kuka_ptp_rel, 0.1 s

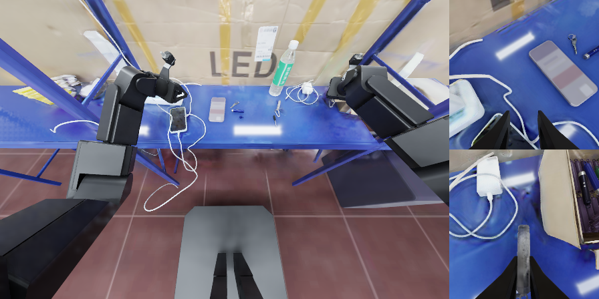R joints -43 46 42 -83 -46 -40 64, 673 -430 94, 56 -27 -78, -33 -94 10, 12. L joints 33 -24 -11 88 42 -25 -71, 659 194 118, 58 -46 -67, -62 -78 0, 28. Torso joints 100. Base. Camera 218 29 446, 49 0 -87, -1 -100 0

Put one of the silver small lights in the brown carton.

R: PTP_REL {A1 -1.02, A2 0.00, A3 -0.07, A4 1.95, A5 0.00, A6 0.86, A7 -0.22}
R: GRIP(0.0)
L: GRIP(28.4)
